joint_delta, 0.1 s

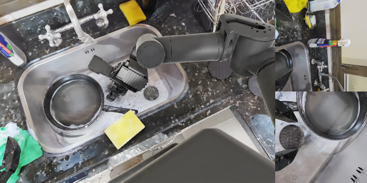R joints -68 -33 81 -99 -112 54 -50, 445 -18 83, 30 22 -93, 63 -78 2, 68. L joints 33 18 52 -157 45 55 -23, 371 337 314, 92 -25 -29, -26 -97 1, 108. Camera 146 24 821, 31 -15 -94, -45 -89 0

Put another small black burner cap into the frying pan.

R538506487449517424457487
